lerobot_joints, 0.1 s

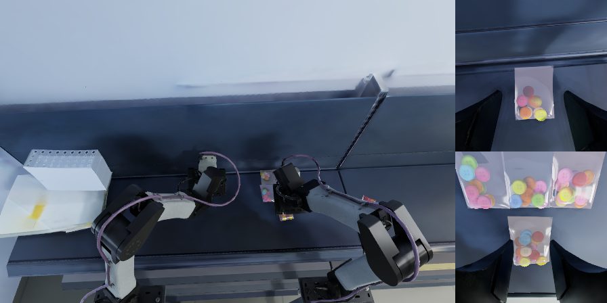R joints 26 88 44 -25 10 24, 261 -202 27, 38 -1 -92, 0 -100 1, 46. L joints -41 112 53 17 -29 -23, 383 70 23, 81 -6 -58, -8 -100 0, 80. Camera -89 15 914, 57 -2 -82, -5 -100 -1
{"right_j1.pos": 25.9, "right_j2.pos": 88.2, "right_j3.pos": 43.8, "right_j4.pos": -25.4, "right_j5.pos": 10.3, "right_j6.pos": 23.6, "right_grip.pos": 53, "left_j1.pos": -40.9, "left_j2.pos": 111.6, "left_j3.pos": 52.9, "left_j4.pos": 17.4, "left_j5.pos": -29.0, "left_j6.pos": -23.0, "left_grip.pos": 92}

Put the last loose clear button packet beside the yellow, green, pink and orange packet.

{"right_j1.pos": 24.6, "right_j2.pos": 90.0, "right_j3.pos": 44.1, "right_j4.pos": -23.4, "right_j5.pos": 8.7, "right_j6.pos": 21.5, "right_grip.pos": 39, "left_j1.pos": -41.0, "left_j2.pos": 112.4, "left_j3.pos": 52.8, "left_j4.pos": 18.5, "left_j5.pos": -28.8, "left_j6.pos": -23.2, "left_grip.pos": 93}
